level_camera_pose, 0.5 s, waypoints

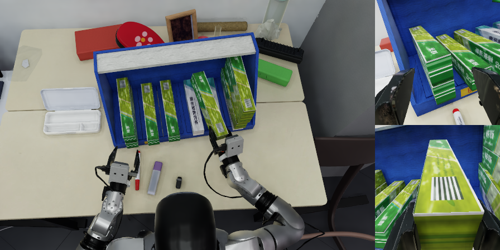R 105 873 377, -34 -4 94, 93 12 34, 36. L -173 889 303, 13 8 99, 98 16 -14, 59. Camera 1035, 1 91 40, 100 -1 0
R526718344466496594593512534036 L457722326513508599598516486059

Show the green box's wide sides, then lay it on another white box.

R529727353482505598598503518023 L459726328497509600600508503060
